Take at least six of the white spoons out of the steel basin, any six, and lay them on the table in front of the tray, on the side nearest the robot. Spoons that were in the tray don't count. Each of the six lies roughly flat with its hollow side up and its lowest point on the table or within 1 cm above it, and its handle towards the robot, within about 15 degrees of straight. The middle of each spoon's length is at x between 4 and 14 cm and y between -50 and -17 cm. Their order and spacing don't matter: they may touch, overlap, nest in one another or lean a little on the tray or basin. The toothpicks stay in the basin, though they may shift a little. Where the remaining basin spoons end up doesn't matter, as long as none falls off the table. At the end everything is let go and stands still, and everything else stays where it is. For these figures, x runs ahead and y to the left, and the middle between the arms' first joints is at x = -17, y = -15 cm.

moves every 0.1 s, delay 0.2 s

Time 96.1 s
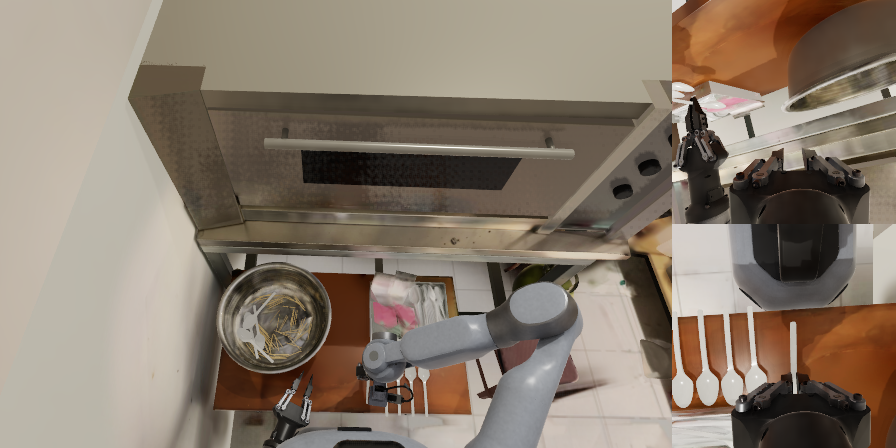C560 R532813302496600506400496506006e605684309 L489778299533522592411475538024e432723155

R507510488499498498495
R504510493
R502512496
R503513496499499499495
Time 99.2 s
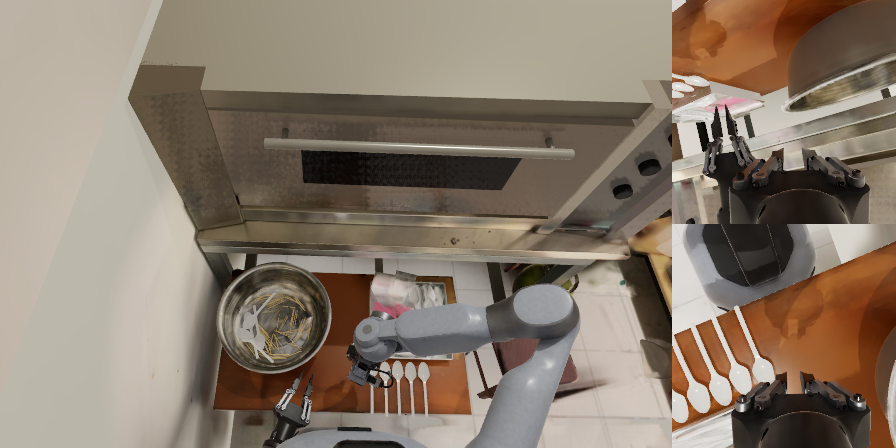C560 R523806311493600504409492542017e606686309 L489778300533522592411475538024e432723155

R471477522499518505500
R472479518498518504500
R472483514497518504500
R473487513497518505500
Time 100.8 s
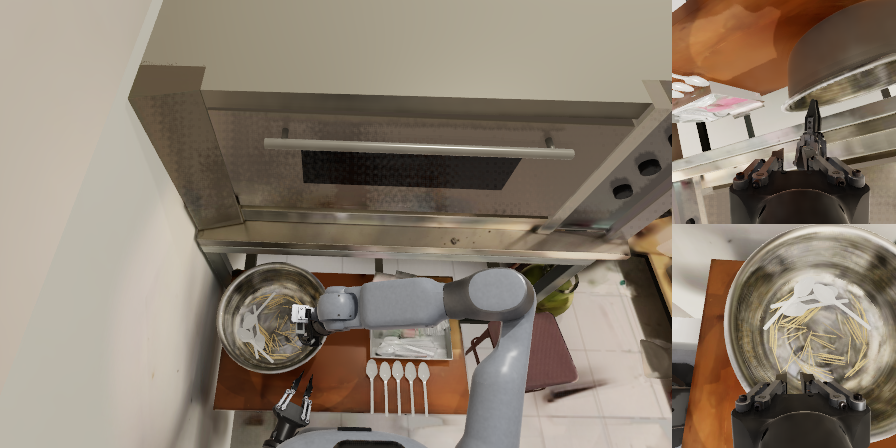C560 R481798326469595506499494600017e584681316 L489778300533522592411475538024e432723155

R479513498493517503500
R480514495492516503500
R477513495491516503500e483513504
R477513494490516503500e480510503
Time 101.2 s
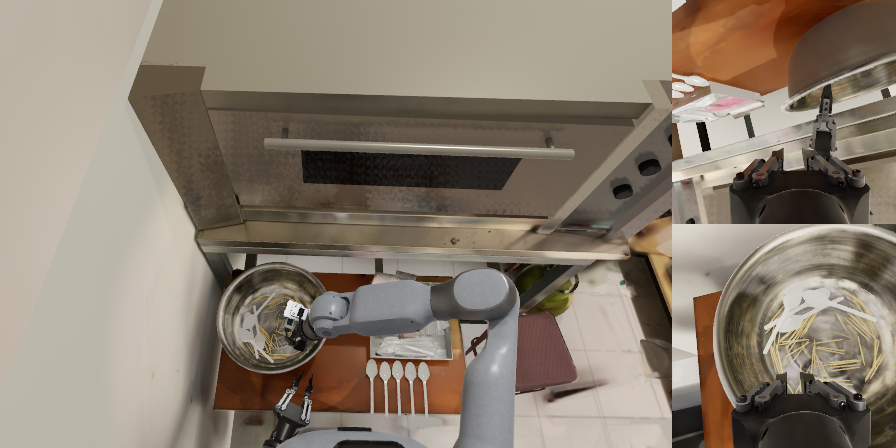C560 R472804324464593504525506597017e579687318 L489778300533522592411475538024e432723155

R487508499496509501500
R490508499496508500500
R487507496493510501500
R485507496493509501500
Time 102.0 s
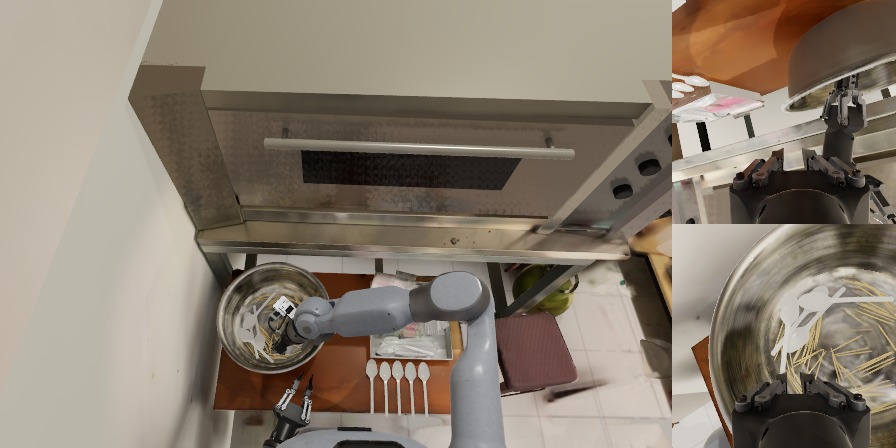C560 R461811322461592499552523582017e571696320 L489778300533522592411475538024e432723155

R493503498497504500500
R493502498497503500500
R494502499498504500500
R494502499498504500500
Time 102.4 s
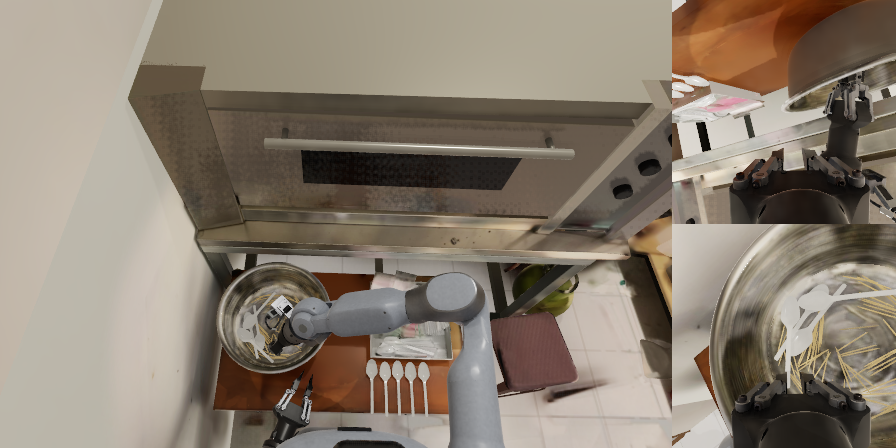C560 R458812321460592497557527578017e569699320 L489778300533522592411475538024e432723155

R494501498498502500500
R496500499
hold
hold
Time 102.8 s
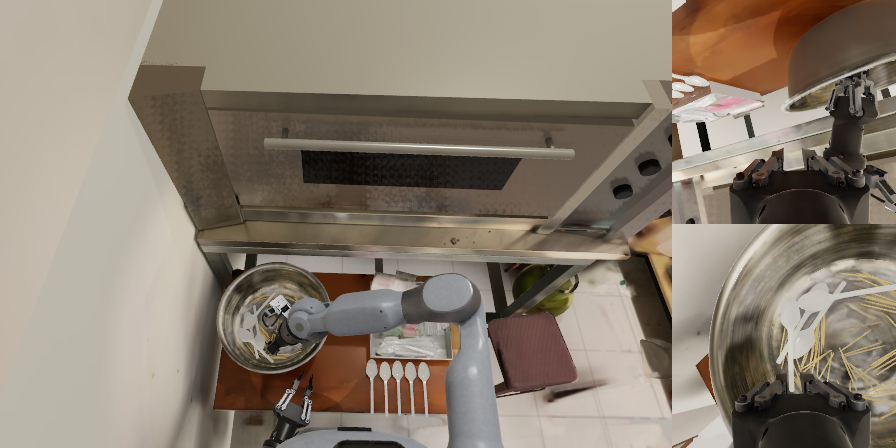C560 R457813321460592497560529574017e568700320 L489778300533522592411475538024e432723155

hold
R495508499
R492517498500500501500
R492520498
R493518499
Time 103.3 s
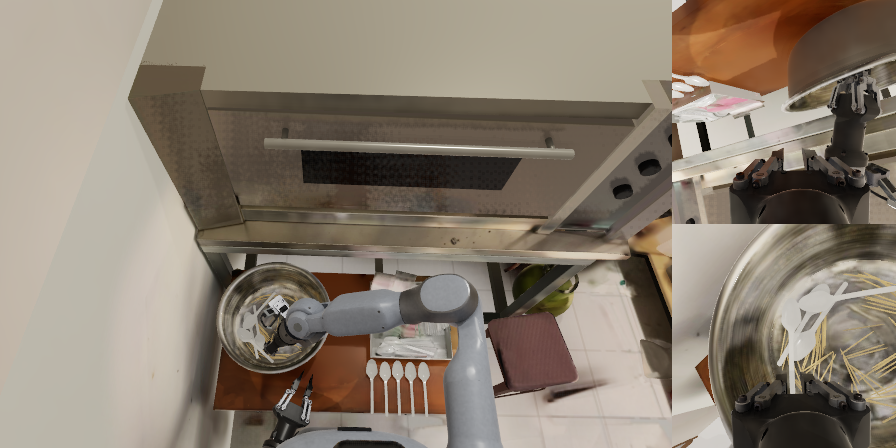C560 R455815321460592497560529574017e567702320 L489778300533522592411475538024e432723155

R493513500
R495510499
R496506500
R497504500
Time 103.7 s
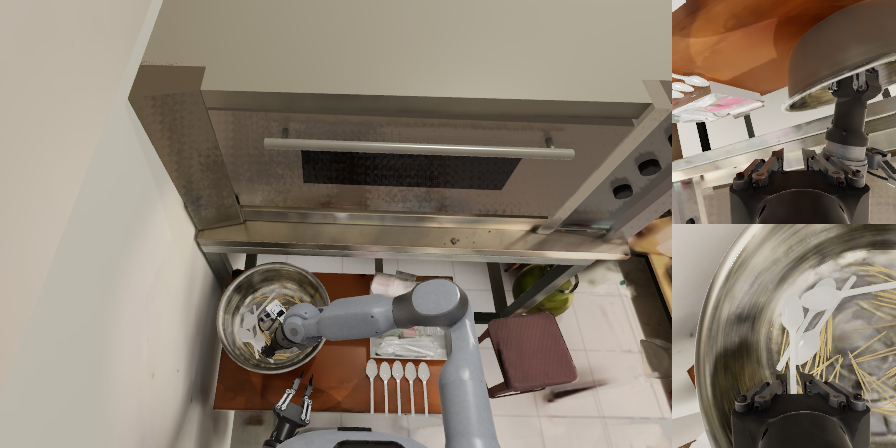C560 R453821320460591497560529574017e564708320 L489778300533522592411475538024e432723155

R498501500500500500483
R499500500500500500483
R499500500500500500491
R500500500500500500494
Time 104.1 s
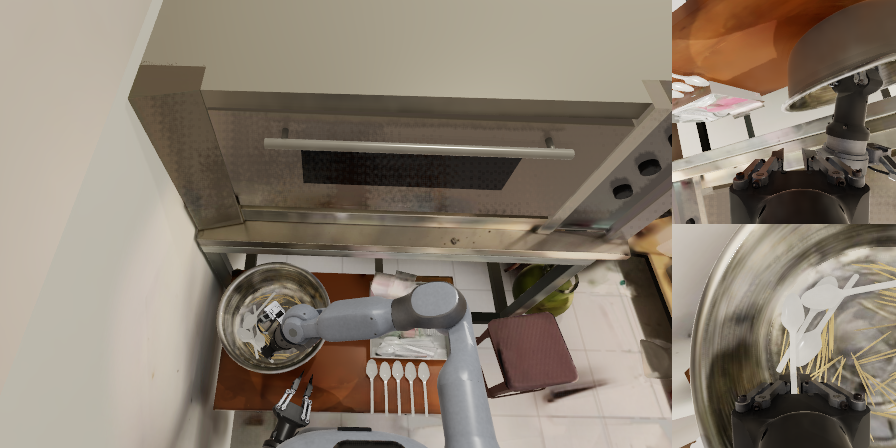C560 R452823320460591496560530574008e564712320 L489778300533522592411475538024e432723155

R500490500500500500494
R501480500501500501494
R505465500500506501494e512474503
R510458497499512500494e518471502
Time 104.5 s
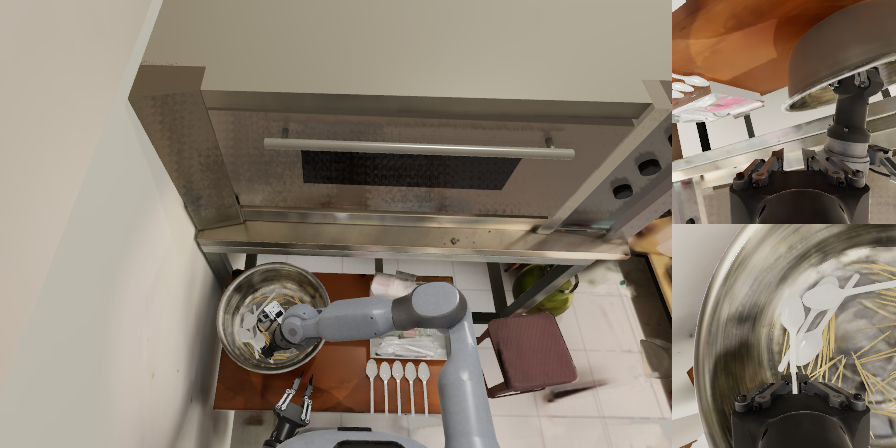C560 R452821320460591496561530574007e565710320 L489778300533522592411475538024e432723155

R512455495498514501494
R514457491496516502494
R516458492496517501495
R515457491497517501494e531503496
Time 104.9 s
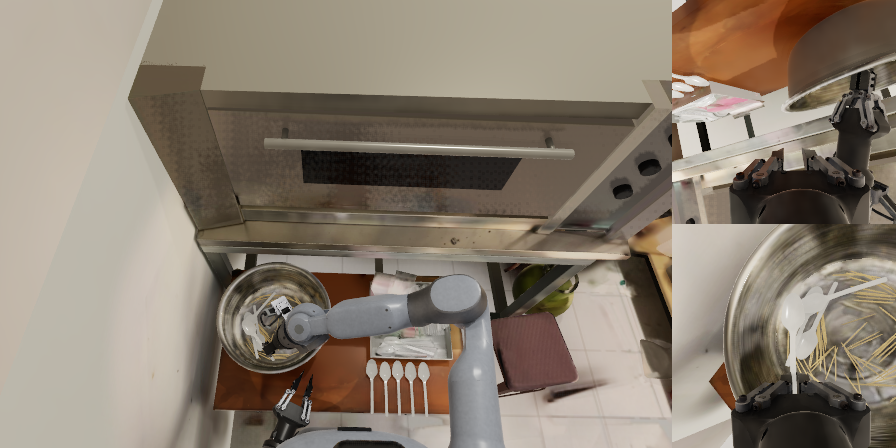C560 R455807319459591501571531563007e571702320 L489778300533522592411475538024e432723155

R508474494498509501494e521511497
R500491493498502502494
R499499498
hold
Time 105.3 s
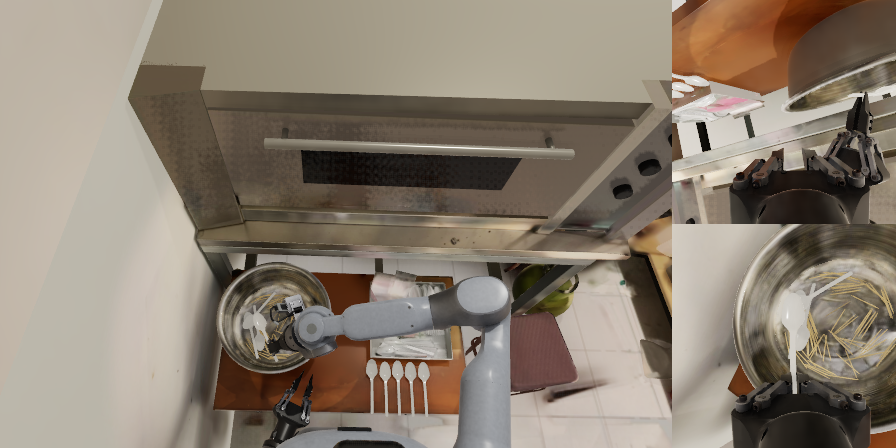C560 R461793317459591506582535545007e582701319 L489778300533522592411475538024e432723155

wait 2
R514499503500502500494
R528499507499504500494
R536499509499506500494e538506490
R535498508499506500494e537507488
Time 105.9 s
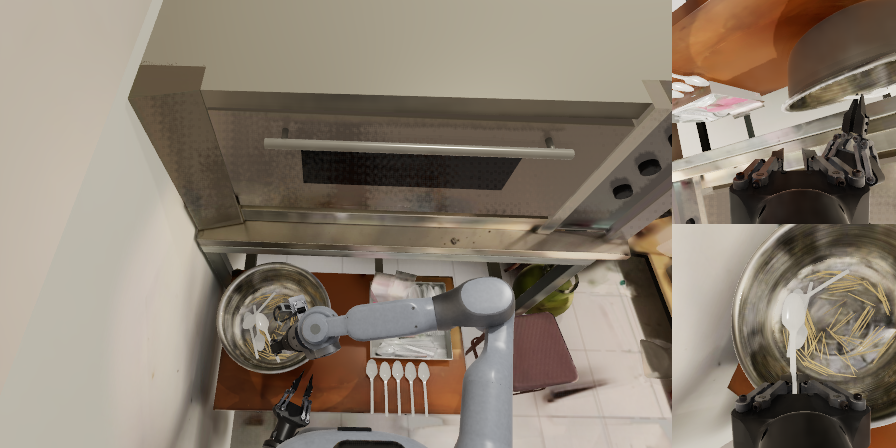C560 R464792317458591506583535543007e585701318 L489778300533522592411475538024e432723155

R534499504499505500494
R535498504499505500494
R536498502499505500494
R536498501499506500494
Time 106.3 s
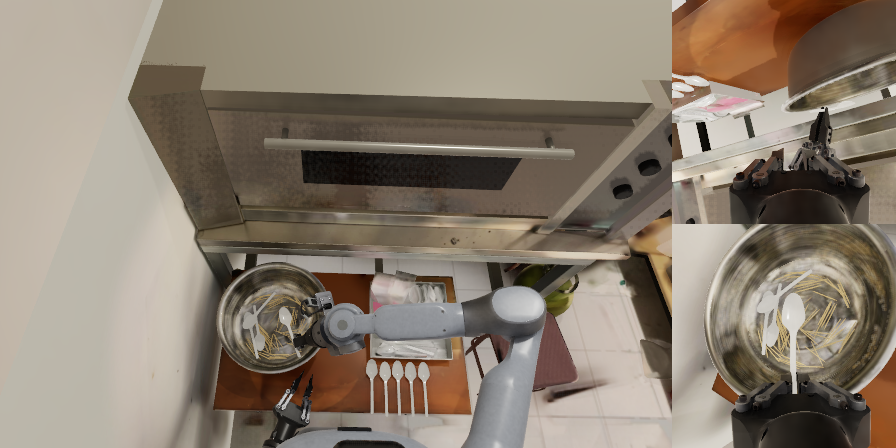C560 R479792321459591508586536535007e600703312 L489778300533522592411475538024e432723155

R535497496499506500494
R535497493499505500494
R534497488499505500494
R533497486499505500494
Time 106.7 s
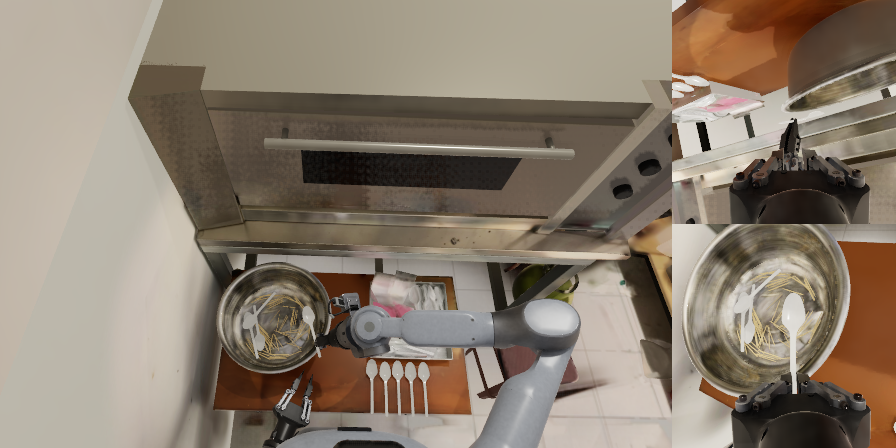C560 R492791321459591510589537528007e612702306 L489778300533522592411475538024e432723155

R530500481499505500494
R529503480499505500494
R525511476499505500494
R522518475499506500494
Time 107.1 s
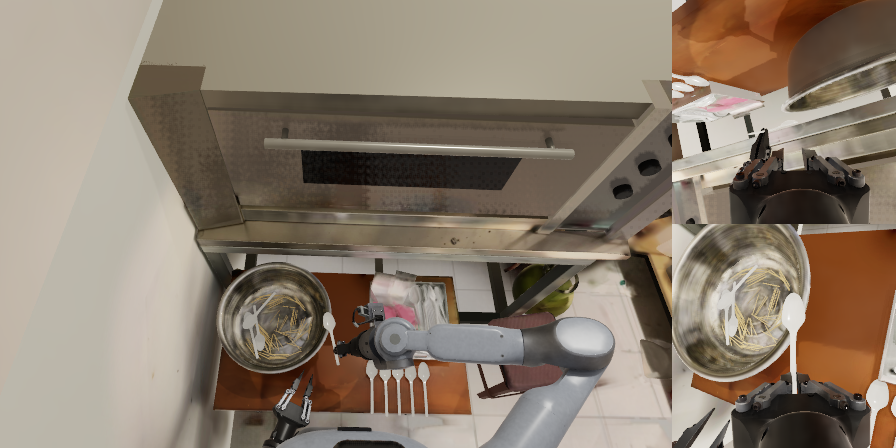C560 R506790315460591512591538519007e626701295 L489778300533522592411475538024e432723155

R517523472498505501494
R515525474498505501494
R514526474498505500494e505500494
R513526473498505500494e502496498
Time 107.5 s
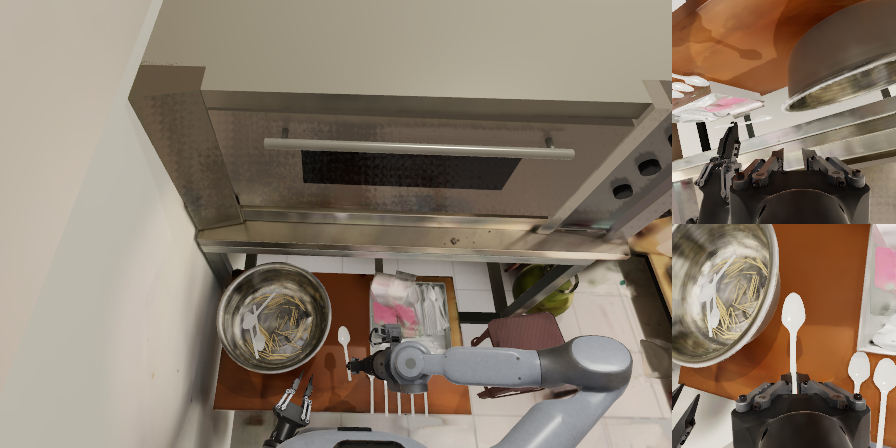C560 R514798306460590515592538512007e633704287 L489778300533522592411475538024e432723155

R513525474498504500494
R513525474498505500494
R508515483498503500494
R506515484498502500494e495493507
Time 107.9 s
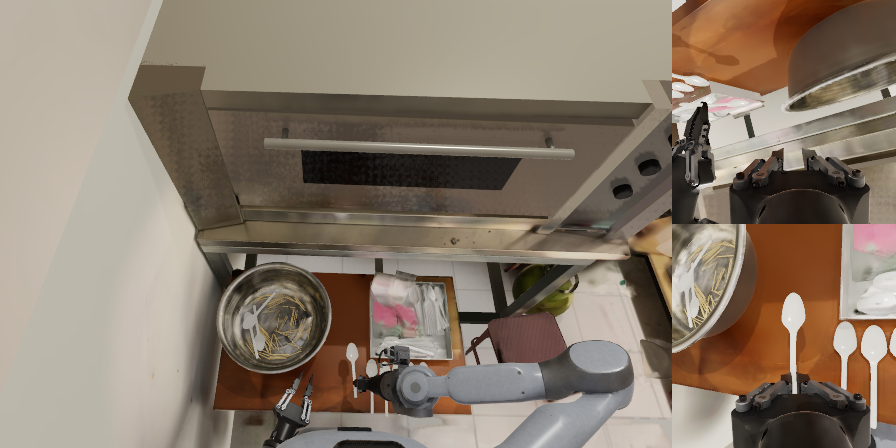C560 R519808297461590517592539504007e635705285 L489778300533522592411475538024e432723155

R506517488500503501494e492492511
R509519486
R505511492
R502510496499501500494e492496510
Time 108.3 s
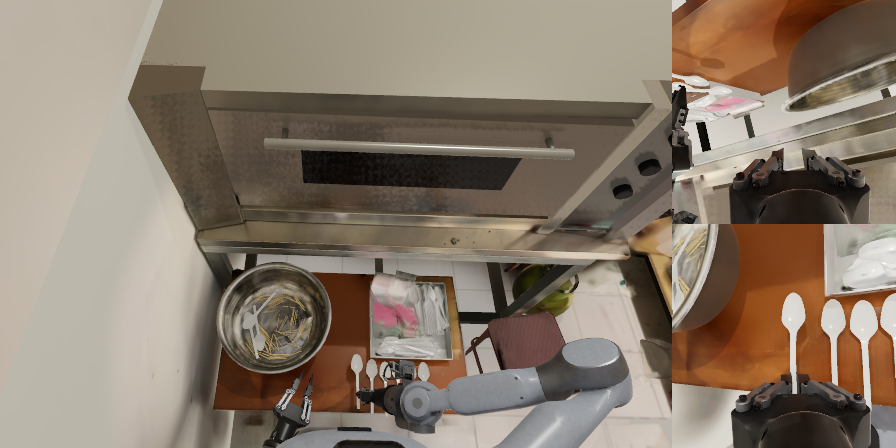C560 R522814291461590518592540500007e634705286 L489778300533522592411475538024e432723155

R501511498e489495514
R503512499
R503510499
R501508499
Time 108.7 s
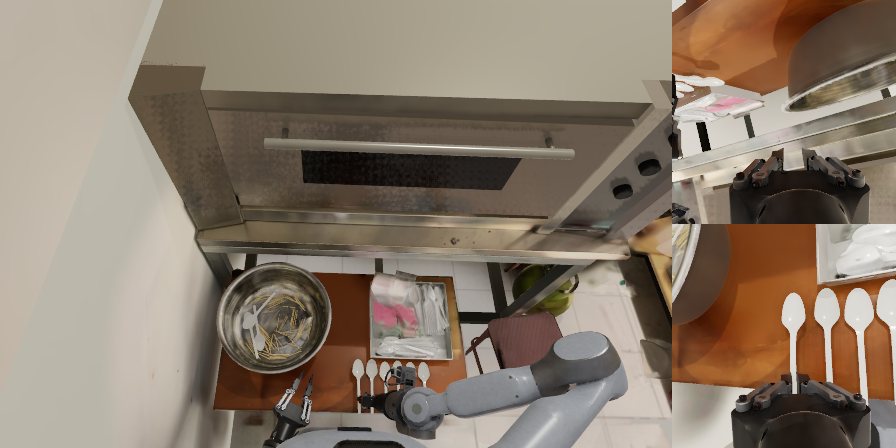C560 R522818289461590517592540498007e631705289 L489778300533522592411475538024e432723155

R501507498e489495512
R501506499e488493514
R502506501
R502506500
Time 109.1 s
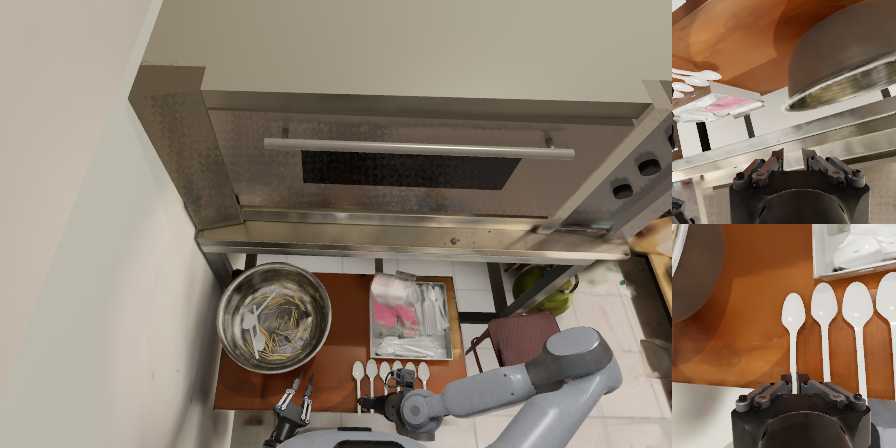C560 R523821288460590517591540498007e629705291 L489778300533522592411475538024e432723155

R501504500500501500514
R500502499500501500512e492495509
R500501500500500500510e492493509
hold
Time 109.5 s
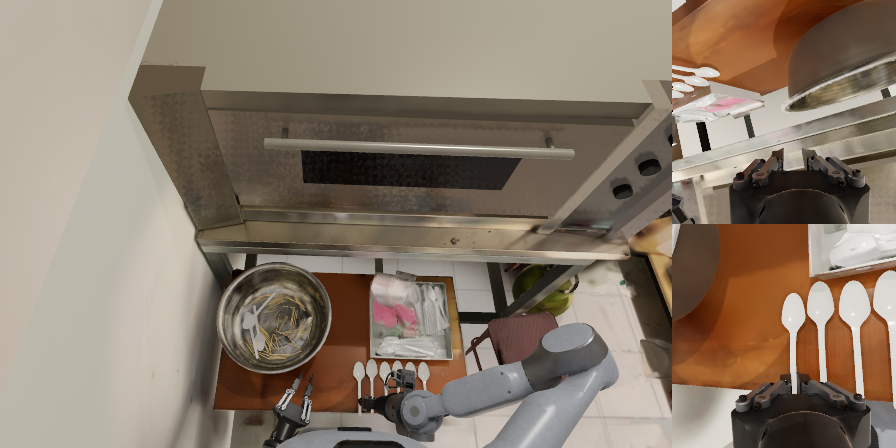C560 R523823288461590518592540498012e627704293 L489778300533522592411475538024e432723155

hold
hold
hold
R500490501
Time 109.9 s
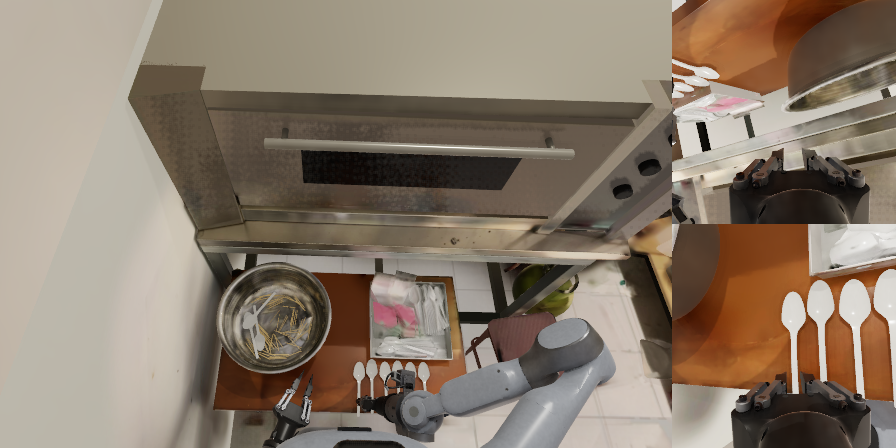C560 R523823288461590518592540498018e626703295 L489778300533522592411475538024e432723155

R500480500
R501469500498500499500
R503462499496499497500
R505458502495499496500
R507458502493498495500
